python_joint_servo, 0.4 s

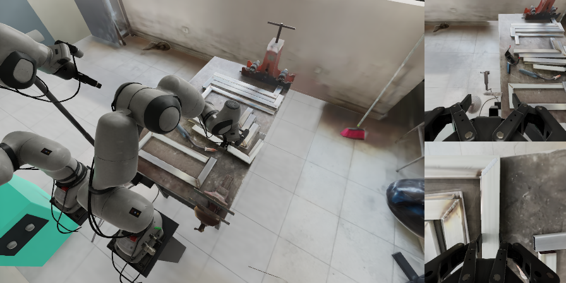R joints 6 34 -18 -116 20 148 70, 578 -341 26, 0 0 -100, -99 13 0, 39. L joints 8 -64 5 -162 -2 127 11, 351 266 411, 50 -1 -86, 0 -100 0, 89. Camera 1 -559 971, 49 28 -83, 49 -87 0
right.servo_j([0.107, 0.598, -0.321, -2.032, 0.351, 2.582, 1.220])
right.gripper.move(0.039)
left.servo_j([0.145, -1.121, 0.080, -2.829, -0.034, 2.222, 0.200])
left.gripper.move(0.089)

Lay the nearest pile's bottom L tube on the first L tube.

right.servo_j([0.228, 0.431, -0.379, -2.140, 0.278, 2.526, 1.320])
right.gripper.move(0.030)
